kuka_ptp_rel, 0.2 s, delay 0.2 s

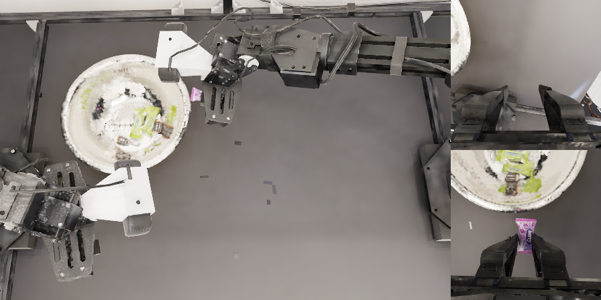R joints -18 25 -5 0 49 -13, 167 43 122, 12 36 -93, 99 -10 9, 17. L joints -18 -15 30 0 77 -30, -78 218 186, 1 1 -100, -97 -22 -2, 43. Camera -167 4 787, 33 1 -95, -2 -100 -2

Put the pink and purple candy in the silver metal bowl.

R: PTP_REL {A1 0.32, A2 3.30, A3 -3.80, A4 -0.35, A5 -4.18, A6 -1.16}
R: GRIP(11.7)
L: GRIP(43.8)
